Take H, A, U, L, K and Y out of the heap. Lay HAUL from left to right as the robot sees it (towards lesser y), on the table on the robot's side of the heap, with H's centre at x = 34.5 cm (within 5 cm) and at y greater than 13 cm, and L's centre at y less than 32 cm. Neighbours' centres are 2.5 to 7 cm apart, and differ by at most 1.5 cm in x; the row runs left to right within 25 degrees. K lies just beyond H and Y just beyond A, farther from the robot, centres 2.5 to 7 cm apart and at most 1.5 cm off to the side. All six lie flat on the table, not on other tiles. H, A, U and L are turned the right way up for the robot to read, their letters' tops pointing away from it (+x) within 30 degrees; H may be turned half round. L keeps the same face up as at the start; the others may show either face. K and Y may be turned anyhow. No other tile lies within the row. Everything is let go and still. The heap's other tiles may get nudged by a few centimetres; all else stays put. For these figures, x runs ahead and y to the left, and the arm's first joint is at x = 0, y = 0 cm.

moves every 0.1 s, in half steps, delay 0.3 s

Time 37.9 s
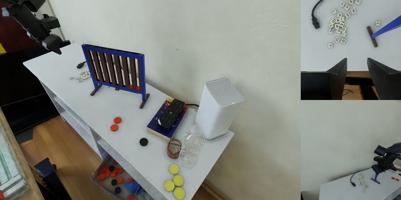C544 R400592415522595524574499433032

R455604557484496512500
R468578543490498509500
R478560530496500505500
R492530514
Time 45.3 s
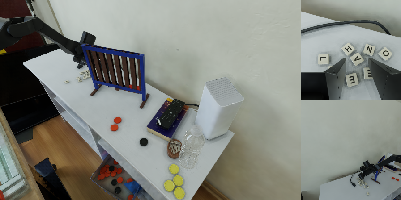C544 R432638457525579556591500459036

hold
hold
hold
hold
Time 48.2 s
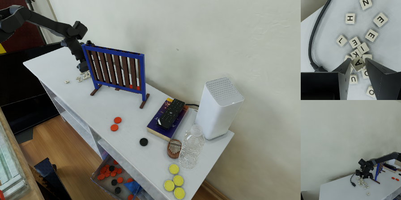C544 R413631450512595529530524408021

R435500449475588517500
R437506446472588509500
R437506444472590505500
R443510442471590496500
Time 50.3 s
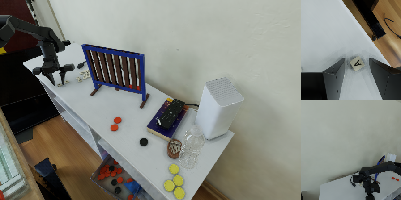C544 R379638421505594467402499480036

R547472556526422511500
R553480558527416508500
R555486559526414501500
R557488558524414495500
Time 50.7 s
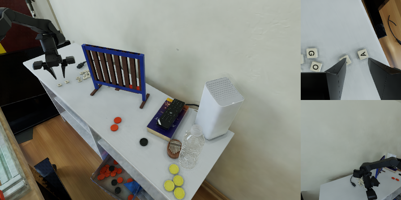C544 R385631429507598480414496450035

R560492557522414490500
R562494554520414485500
R564496553519414478500
R567496552517416471500
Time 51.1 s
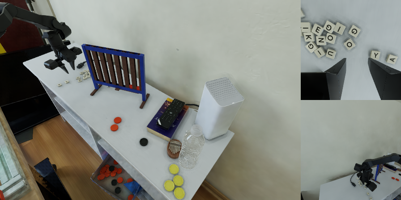C544 R395629439511599500451505413035

R567498547515418465500
R567498545513420460500
R569500542510422454500
R572504536507426449500
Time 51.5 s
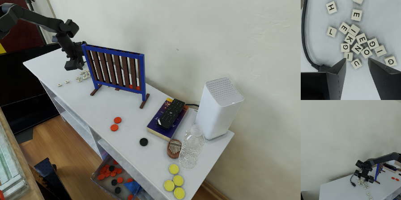C544 R408629449518596522510520403035

R564506528504436451500
R556508522502446455500
R537512514500462465500
R526516511500474476500
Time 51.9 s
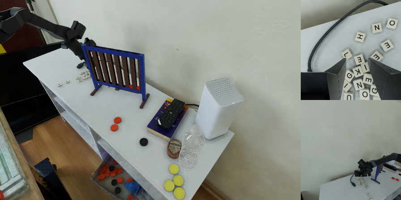C544 R423631458530585544569512429035

R511510505499488488500
R504502502
hold
hold
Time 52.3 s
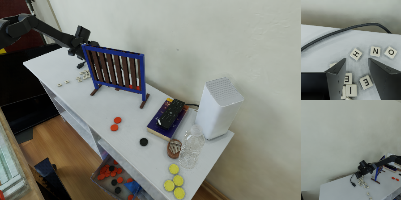C544 R429633460534580550583500444035

hold
R506506511
R512516523
R513526521
R510530517
R505524509
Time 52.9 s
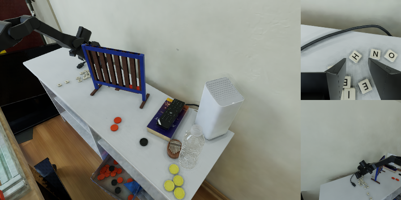C544 R430634461534579550583499445035

R503514503
R499506502
hold
hold
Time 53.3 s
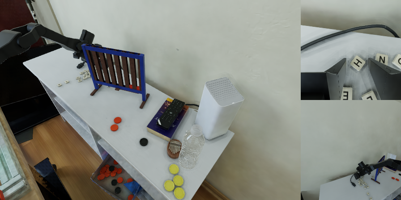C544 R431639464534579550583499444035

hold
R501502498502500501481
R498504499502500501481
R501504498500500500492
R501502498498500499495
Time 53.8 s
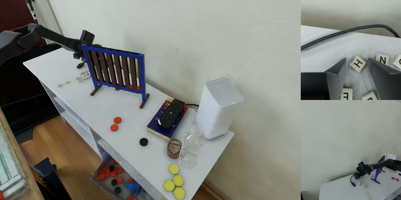C544 R431639464534579551583499445029

R501494498498502499495
R499486497499500502495
R501476498499500502505
R501466503
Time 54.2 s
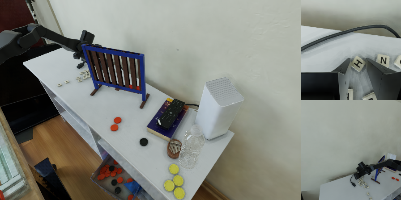C544 R431639464535579551583499444021

R501476503
R502490501
hold
hold
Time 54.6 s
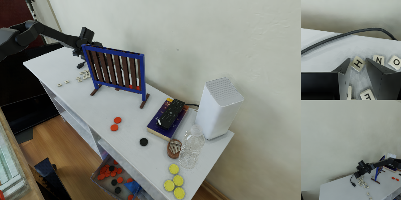C544 R431635464534580550583500444021

R499496502
R499496502
hold
R486490492499508506500
R472482485498516514500
R440482467492534527500
R420486449488548536500
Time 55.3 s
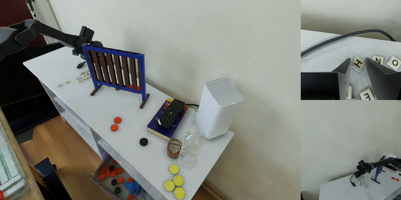C544 R431635464534580550583500444021

R402492439484560537500
R399496436482564531500
R396500434482566521500
R391504434483564514500
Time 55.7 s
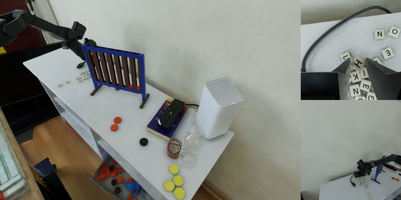C544 R419631456530588536564509424021

R392510432485562504500
R390514432485562500500
R399522436488552492500
R407528443493542490500
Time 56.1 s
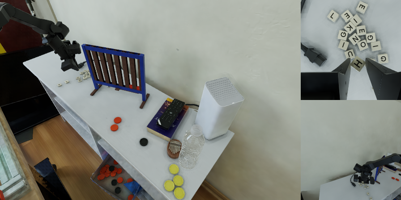C544 R397630443530595511523504403021

R434536457496522494500
R452538470497510497500
R478530486
R492522494
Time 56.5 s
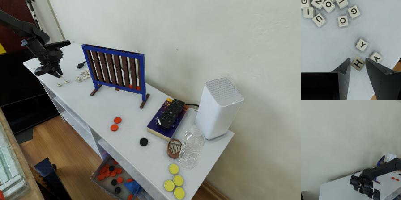C544 R376635430536593493487497401021

R500510500
R500504500
hold
hold
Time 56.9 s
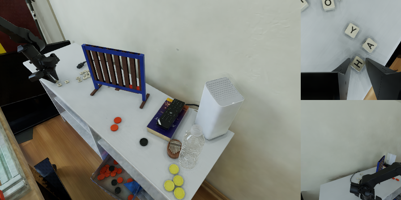C544 R373639429537593492487497401021

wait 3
R501500498500500500514
R501500498500500500509
R507478503
R511456509
R540444533501476503500
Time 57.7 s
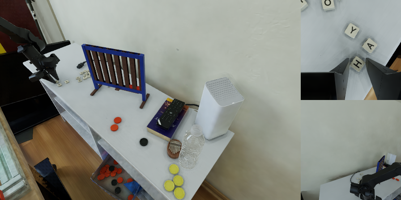C544 R374640428537592492487497401030

R563444550500454504500
R583462561499436506500
R584478563501428507500
R575498557499430506500
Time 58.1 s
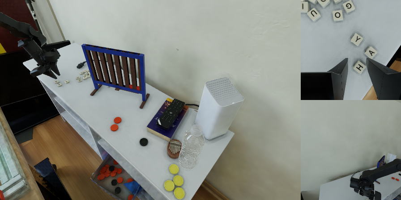C544 R379632432536593495497496400029

R565506551498436505500
R547516536498456504500
R533522525499472502500
R514514513500488500500
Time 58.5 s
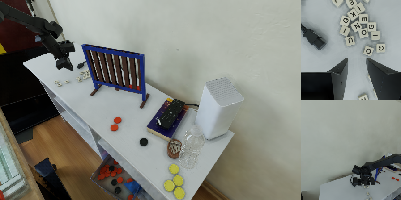C544 R395629444529595510543497410029

R505504504
hold
hold
hold
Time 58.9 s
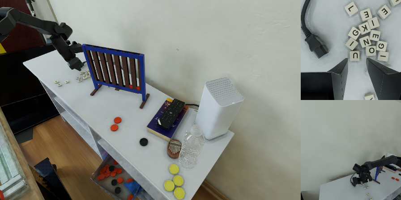C544 R400633448525596514558497419029

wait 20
R505512504
R508528508
R508536508
R505536504
R501526503
